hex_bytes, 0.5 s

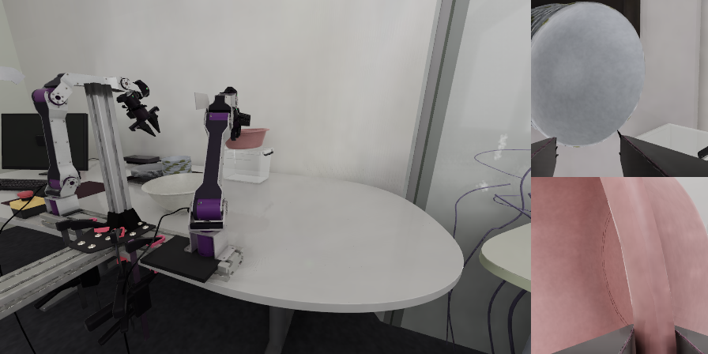R -133 77 1088, 9 59 81, -6 81 -58, 15. L -524 69 1051, 26 83 50, 39 -56 73, 28. Camera 348, 0 27 96, 100 0 0

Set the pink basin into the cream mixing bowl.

80C7F57B97FF7FC7F0FFF7FE8028018117FC803AF9
